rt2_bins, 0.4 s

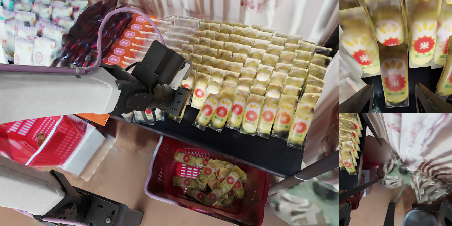R 270 -350 774, 45 1 -89, 1 -100 -1, 90. L 332 163 523, 50 -11 -86, -22 -98 -1, 43. Camera 62 17 1022, 39 27 -88, 30 -94 -15

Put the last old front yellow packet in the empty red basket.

0 128 128 128 128 128 128 0 132 127 122 129 129 129 131
